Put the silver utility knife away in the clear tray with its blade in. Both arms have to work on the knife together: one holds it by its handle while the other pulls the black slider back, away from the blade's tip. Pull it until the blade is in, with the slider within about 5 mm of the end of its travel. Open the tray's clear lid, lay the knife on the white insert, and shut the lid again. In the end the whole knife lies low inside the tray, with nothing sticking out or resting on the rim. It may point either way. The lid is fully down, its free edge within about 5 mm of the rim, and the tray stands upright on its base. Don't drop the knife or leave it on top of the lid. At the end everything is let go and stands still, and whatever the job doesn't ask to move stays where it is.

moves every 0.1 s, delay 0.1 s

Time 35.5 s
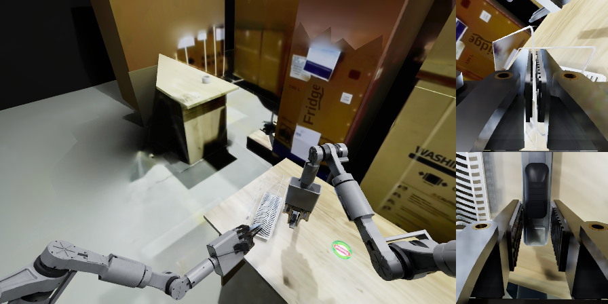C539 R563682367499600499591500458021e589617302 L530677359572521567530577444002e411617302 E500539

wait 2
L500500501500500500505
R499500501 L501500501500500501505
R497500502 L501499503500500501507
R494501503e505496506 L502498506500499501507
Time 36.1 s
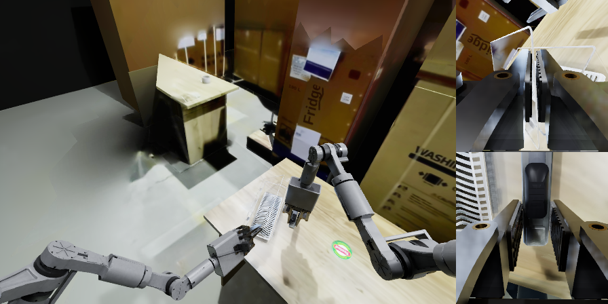C539 R563682367499600499590500457021e589617303 L530677358572521566529577444004e411617302 E500539

R493501503e506495508 L498495508496497497509
R494501504 L495492507491496493506
R492501504 L493492506489495492505
R491501504 L491493506487493490500
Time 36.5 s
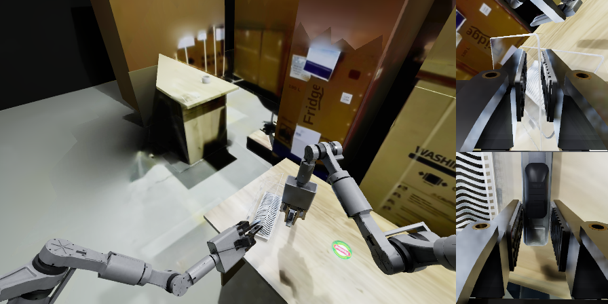C539 R560682369500600499590500457021e590615305 L529674361570523568539568438011e409617303 E500539

R492502504 L490494505487493490500
R492501504e503494508 L490495505487493491500
R492501504e504494509 L489496505487492491500
R494501504 L489495505488492490500
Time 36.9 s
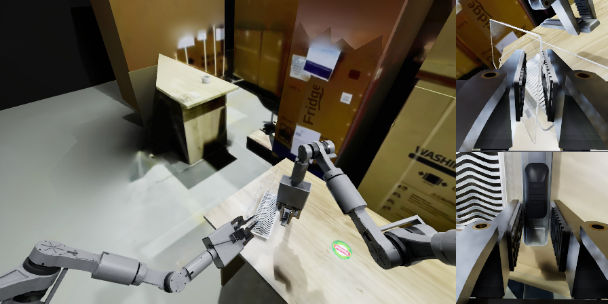C540 R556683370499600499591500457021e589613307 L525672363566527571555547431012e405617302 E500539

R492501504 L489496505488492490500e491500500
R491501504 L488497504487492490500e492500500
R492501504 L488498504488492490500
R492501504e501494508 L488498505488492490500
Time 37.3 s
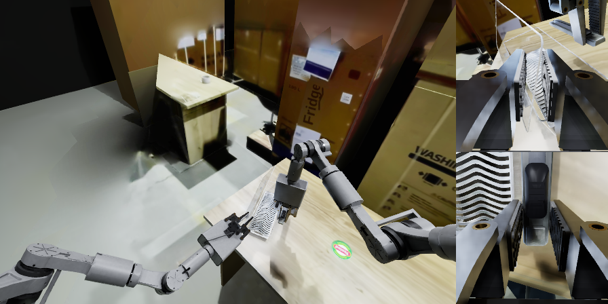C540 R553684373500600499590500457021e587611310 L520670365561530573570524432012e401618301 E500539

R492501503e502493508 L488499505488492490500
R492501503 L487499505489491490500
R492501504 L487501504489491490500
R491501504 L487502504489491490500
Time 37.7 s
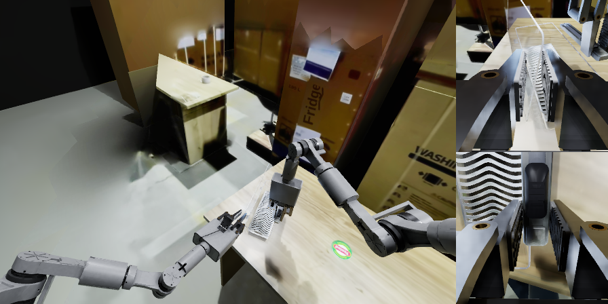C540 R550684374500600499590500457021e586609312 L514670367556534575580500440012e398620298 E500539

R491501504 L487502505490491491500
R492501504 L487503505491491491500
R492502504e500492508 L489504505492492491500
R491503503e500492508 L491504505493494491500
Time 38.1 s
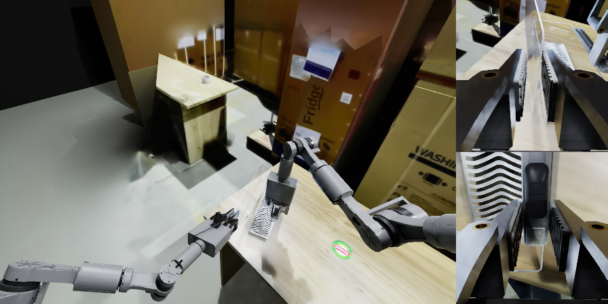C540 R545685375499600499590500457021e584607314 L508671370551537578586481453012e397621295 E500539

R493505504 L496502504496497496500e498498503
R491508505 L501501504
R494505503 L503499502501501501500
R494505502
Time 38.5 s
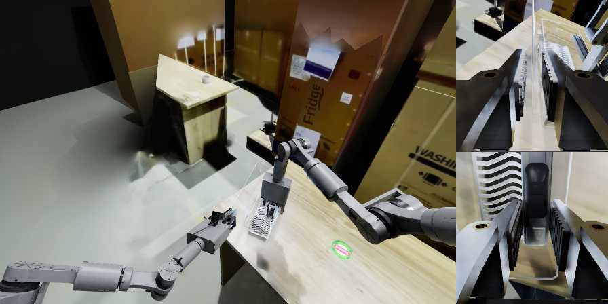C540 R543687377500600499590500457021e582604316 L508671371550538578587475457012e396621295 E500539

R493508503
R494506501e499492507
R496506501e502494506
R498508501
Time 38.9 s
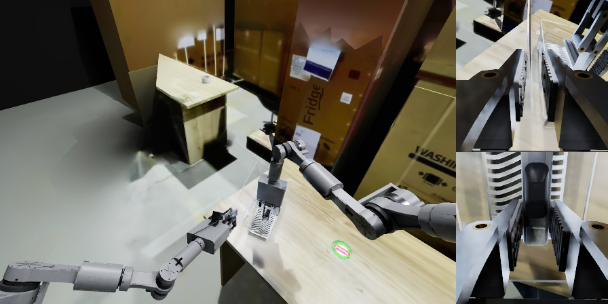C540 R540690378499600499591500458021e580602318 L508671371550538578587475456012e397621295 E500539

R499508501 Le500497506
R499507500 Le500497507
R499506500
R499505500
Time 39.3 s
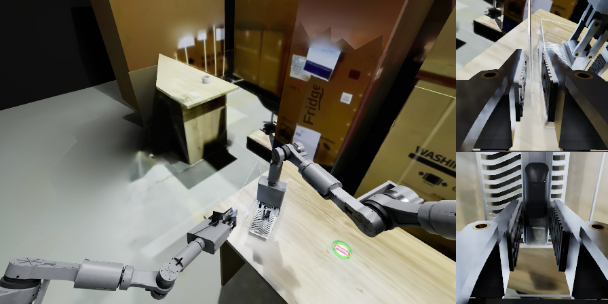C540 R541694379500600499590500457021e580601318 L508672371550538578587476456012e397621296 E500539

R499505500
R499505500e502495504
R499504500e503495505
R501504501
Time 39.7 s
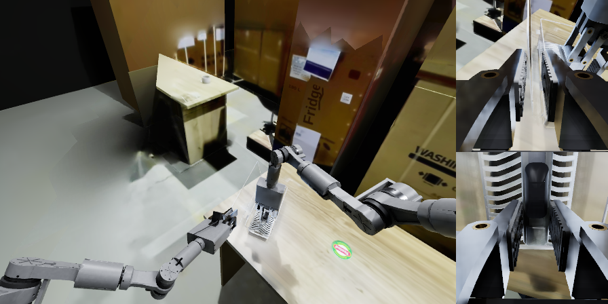C540 R539696378499600499591500458021e580600319 L508671371550538578587476456012e397621296 E500539

R501503501
R500503500
R500504500
R499504500 Le500497506
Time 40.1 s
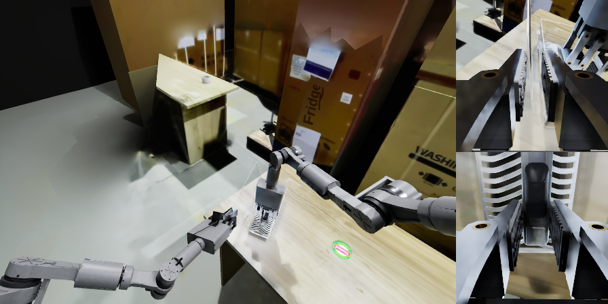C540 R540697379500600499590500457021e580599320 L508672371550538578587476456012e397620297 E500539

R499504500 Le500497506
R500504500
R500504500
R499504500
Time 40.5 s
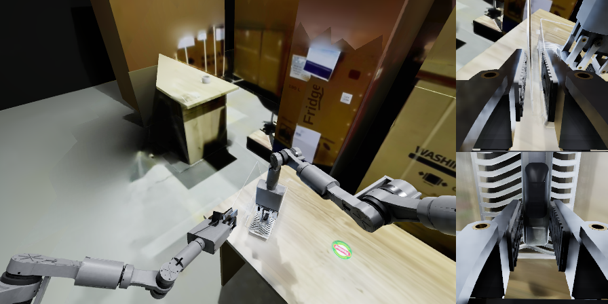C540 R540699379500600499590500457021e579598320 L508671371550538578587476456012e397620298 E500539

R499504500e501495504
Re502496504
hold
hold
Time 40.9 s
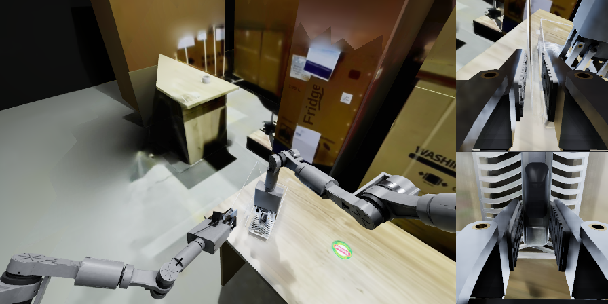C540 R539700378499600499591500458021e579597321 L508671371550538578587476456012e397620298 E500539

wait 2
R500501500
R500503500
R500504500
R500503500
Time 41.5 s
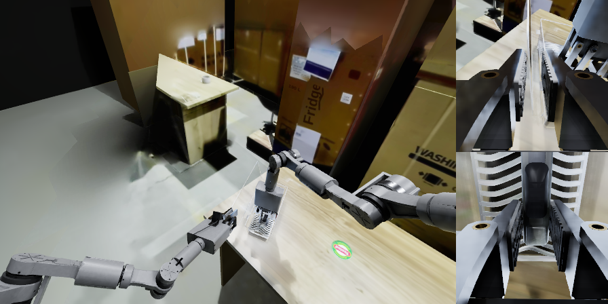C540 R539701379500600499590500457021e578597321 L508671371550538578587476456012e397620298 E500539

R500503499
R500504500
R500504500
R500500500
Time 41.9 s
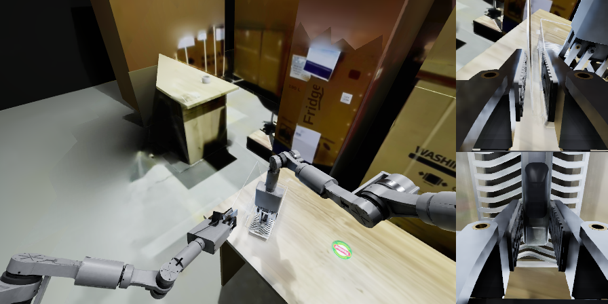C540 R539701380500600500590500457021e578597321 L508671371550538578587476456012e397620298 E500539

R500500500
hold
hold
hold
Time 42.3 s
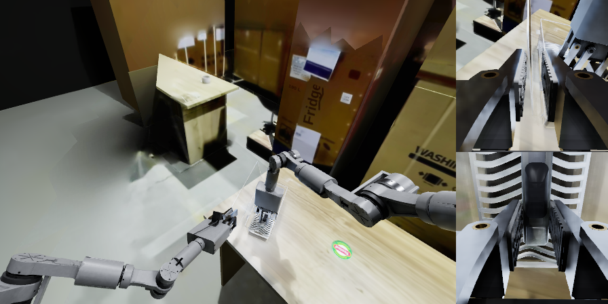C540 R539701380500600500590500457021e578596321 L508671371550538578587476456012e397620298 E500539

R500500500500500500517
R500500500500500500517
R500501500500500500516
R500501500500500500506
hold
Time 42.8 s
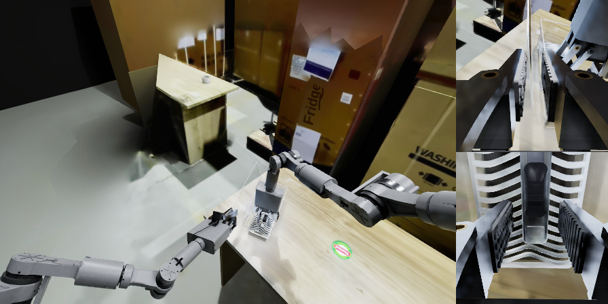C540 R540702379500600499590500457036e578597321 L508671371550538578587476456012e397620298 E500539

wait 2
R500485500
R500470500
R501462501
R504458501
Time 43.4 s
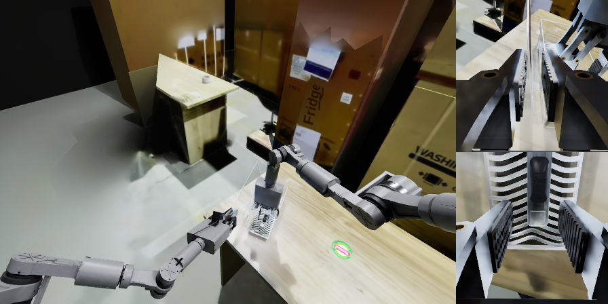C540 R538690379499600500591501458036e582598321 L508671371550538578587476456012e397620298 E500539

R510456498
R516456495
R523459492
R528463489
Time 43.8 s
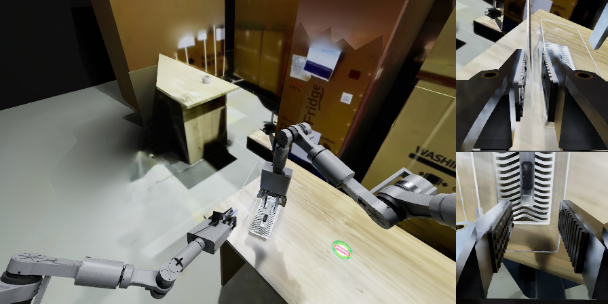C540 R544671376499600500591501458036e592599322 L508671371550538578587476456012e397620298 E500539

R530463489
R531463490
R518480495
R505497501
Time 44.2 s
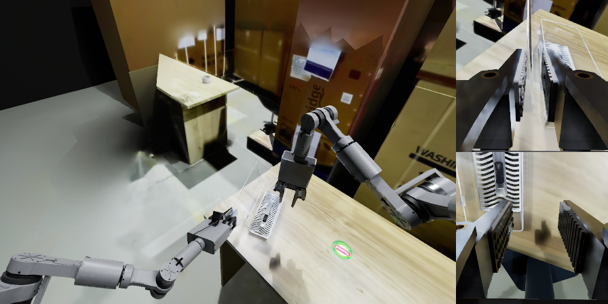C540 R557657372500600500590500457036e602600322 L508671371550538578586476456012e397620298 E500539

hold
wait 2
L504498499502502503500
L507497497505505507500
L511497496508507508500
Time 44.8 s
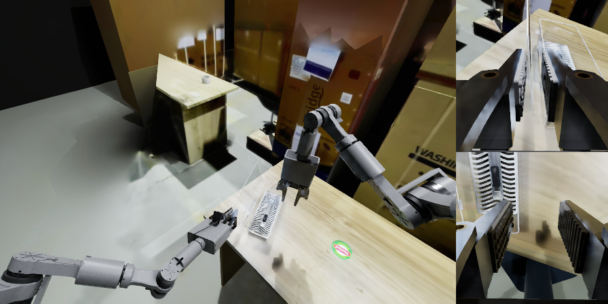C540 R556657372500600500590500457036e603600322 L509671370551538577586482452012e397619299 E500539

L513497496509509509500
L508498497506506506500
L509498497507506506500
L512499496510508509500
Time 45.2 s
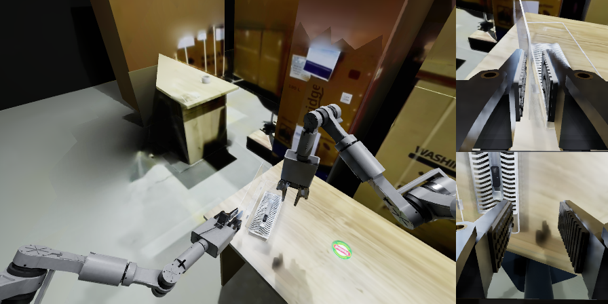C540 R556657372500600500590500457036e603600322 L514670369555535576581498442012e399617302 E500539

L508499498506505506500
L509500497507506506500
L512500495511509509500
L508500497506505506500
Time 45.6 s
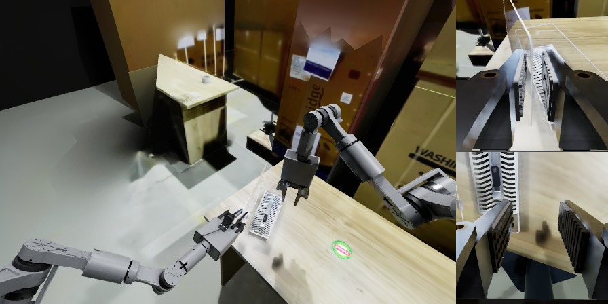C540 R556657372500600500590500457036e603600322 L517670367559531574574516434012e401616304 E500539

L508501498507505506500
L511502496511508510500
L512503496512509511500
L513503496513509510500
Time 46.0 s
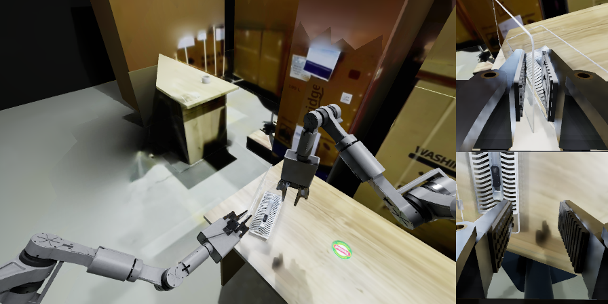C540 R556657372500600500590500457036e603600322 L522671366563529572563534431012e404615306 E500539

L512504496513508510500
L511505496513507510500
L510506496514508510500
L510506495513508510500
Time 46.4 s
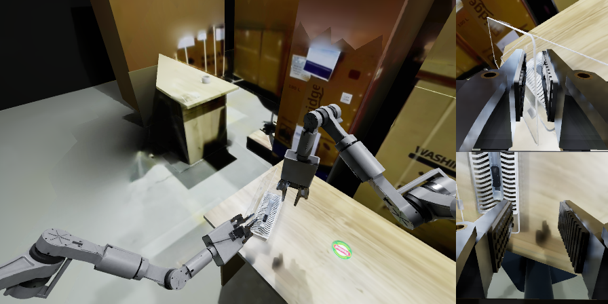C540 R556657372500600500590500457036e603600322 L526673364568524569548557433012e409614307 E500539

L509506495513507510500
L510507494514507510500
L510509494512505512500
L509509496510503513500
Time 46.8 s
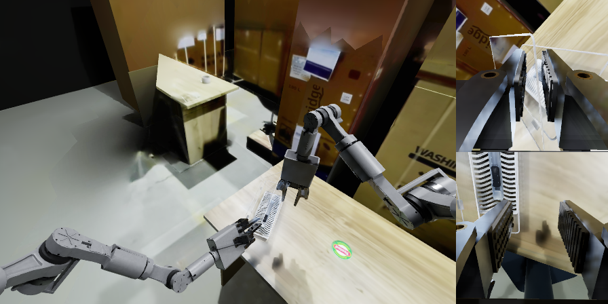C539 R556657372500600500590500457036e603600322 L530676363570523568530577444012e413613307 E500539

L506505497506502508500
L506506496504501508500
L507510496506500513500
L506507497505500509500
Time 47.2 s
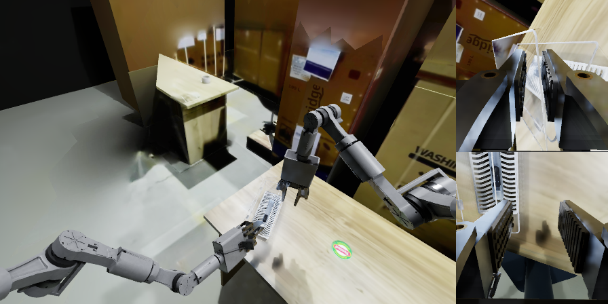C539 R556657372500600500590500457036e603600322 L533680361567528569514586451012e418614305 E500539

L506507496504500509500
L506510496506500514500
L504508497504500510500
L504508495504500509500
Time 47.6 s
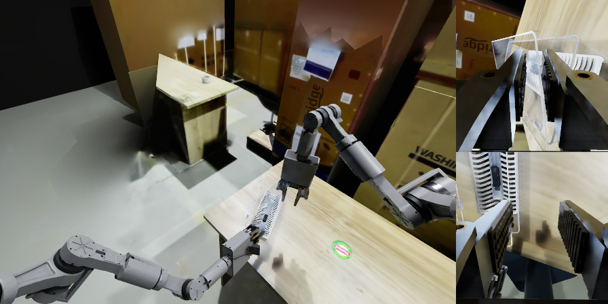C539 R556657372500600500590500457036e603600322 L536683359563533571501590457012e423614303 E500539

L503511495506500513500
L503508493504500509500e513499496
L501505492502500506500e508499498
L502507495504501508500
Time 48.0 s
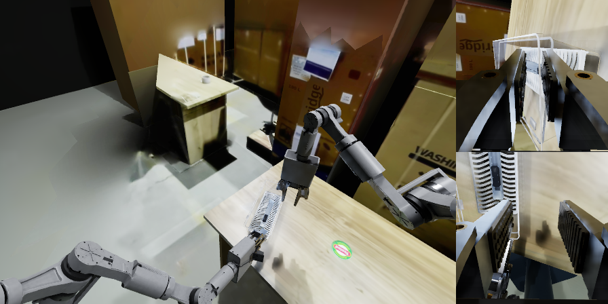C539 R556657372500600500590500457036e603600322 L535687357557537573486592464012e428615300 E500539

L502509497505500509500
L501508496503500507500
L500507494501500504500
L497503492
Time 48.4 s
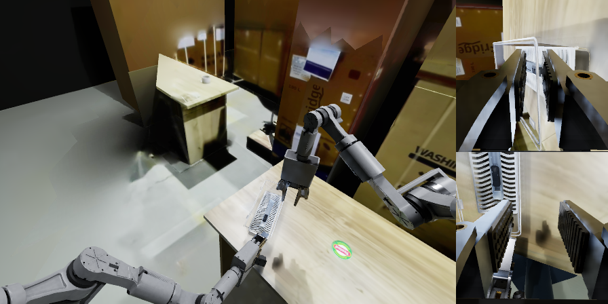C539 R556657372500600500590500457036e603600322 L536690356553539575477592468012e431616297 E500539

L495500488
L497500493
L496496491
L493491485
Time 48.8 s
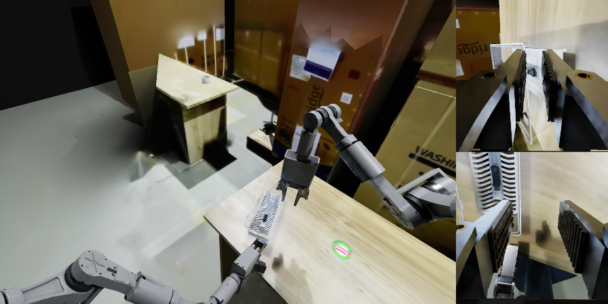C539 R556657372500600500590500457036e603600322 L534689351553539576477592469012e429616297 E500539

L494483488500500500527
L496476493500500500527
L497473495499500499540
L498472495500500499530
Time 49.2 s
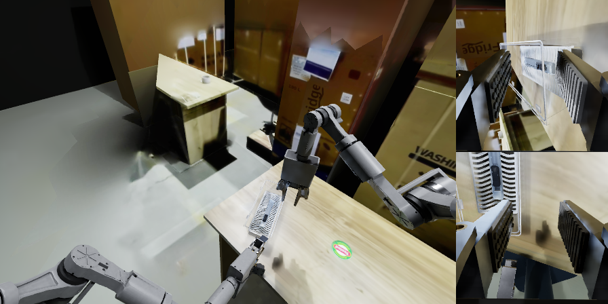C540 R556657372500600500590500457036e603600322 L533680346553540575477592468044e425616300 E500539

L499484498500500500520
L500496500500500500507
hold
hold
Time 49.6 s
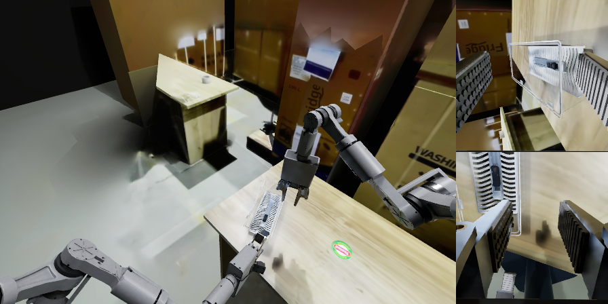C540 R556657372500600500590500457036e603600322 L532676346553539575477592468063e423615302 E500539

hold
hold
hold
hold
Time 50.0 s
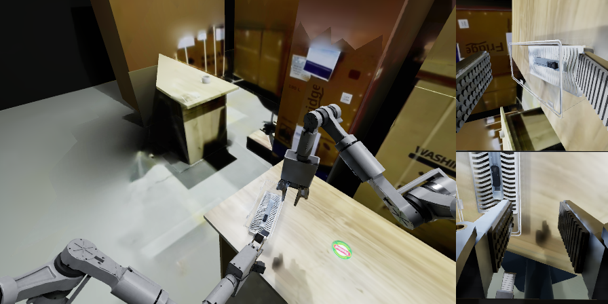C540 R556657372500600500590500457036e603600322 L532676346553539575477592468063e423615302 E500539

hold
hold
hold
hold
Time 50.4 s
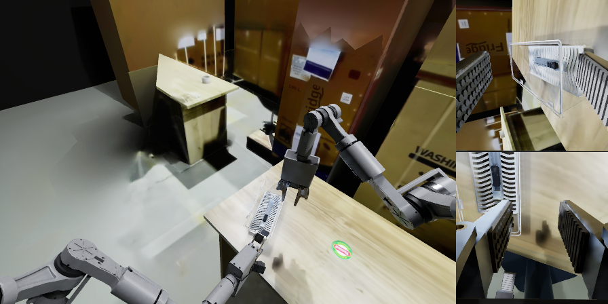C540 R556657372500600500590500457036e603600322 L532676346553539575477592468063e423615302 E500539

hold
hold
hold
hold
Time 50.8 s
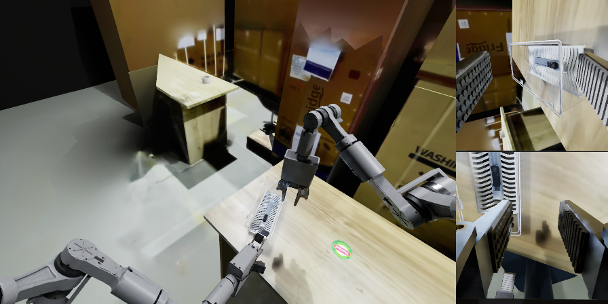C540 R556657372500600500590500457036e603600322 L532676346553539575477592468063e423615302 E500539

done
